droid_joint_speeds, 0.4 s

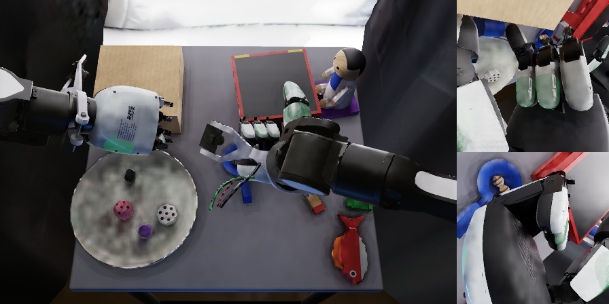R joints -19 -79 63 156 53 4, 516 -88 82, 76 -59 -27, 9 -32 94, 49, tips 36 107 75, 38 34 82, 11 74 12, 24 73 -4, 37 72 -19. L joints 26 -66 87 100 -57 18, 478 148 48, -17 1 -99, -1 -100 0, 38, tips 50 -105 61, 49 -43 64, 29 -76 1, 46 -71 -7, 57 -73 -27. Camera 149 0 702, 41 0 -91, 0 -100 0

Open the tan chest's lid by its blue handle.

[0.00, 0.00, 0.00, 0.00, 0.00, 0.00, 0.40, 0.000, 0.000, 0.000, 0.000, 0.000, 0.000, 0.000, 0.000, 0.000, 0.000, 0.000, 0.000, 0.000, 0.000, 0.000, 0.05, -0.05, 0.06, -0.03, -0.01, 0.04, 0.88, 0.000, 0.005, -0.001, 0.000, -0.004, -0.001, 0.000, 0.000, 0.000, 0.000, 0.000, 0.000, 0.000, 0.000, 0.000]
